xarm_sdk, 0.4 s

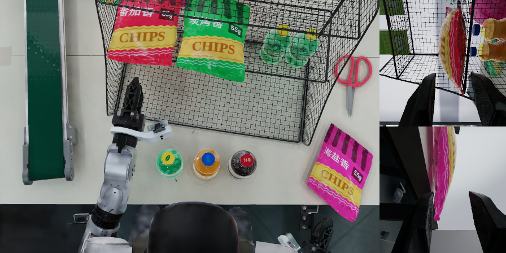R 73 -323 25, 91 -41 0, 0 -1 100, 33. L 337 118 232, 99 -15 -1, -1 0 -100, 33. Camera 79 7 995, 22 1 -97, 3 -100 0
right.set_servo_cartesian([73.0, -322.8, 25.4, 90.2, -0.8, 65.8])
right.set_gripper_position(333)
left.set_servo_cartesian([336.9, 118.3, 232.0, -90.5, 0.1, -98.5])
left.set_gripper_position(333)

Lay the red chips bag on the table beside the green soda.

right.set_servo_cartesian([73.0, -322.9, 25.4, 90.1, -0.8, 65.8])
right.set_gripper_position(335)
left.set_servo_cartesian([349.8, 118.8, 230.4, -90.9, 0.0, -98.7])
left.set_gripper_position(323)
